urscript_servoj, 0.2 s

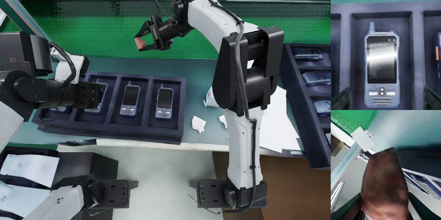R joints 17 137 122 -48 -58 80, 476 78 145, -1 88 -47, -75 -32 -58, 42. L joints 7 65 51 -48 6 11, 274 225 142, 48 -5 -87, -10 -99 0, 71. Camera 47 -3 546, 40 -1 -92, 0 -100 1
servoj([0.2882, 2.3865, 2.1246, -0.8382, -1.0124, 1.4010]) # right
rq_move(145) # right
servoj([0.1143, 1.1283, 0.8920, -0.8378, 0.1083, 0.1951]) # left
rq_move(69) # left

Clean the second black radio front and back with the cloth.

servoj([0.2920, 2.3423, 2.1415, -0.8568, -1.0359, 1.4025]) # right
rq_move(255) # right
servoj([0.1143, 1.1281, 0.8920, -0.8378, 0.1065, 0.1936]) # left
rq_move(67) # left
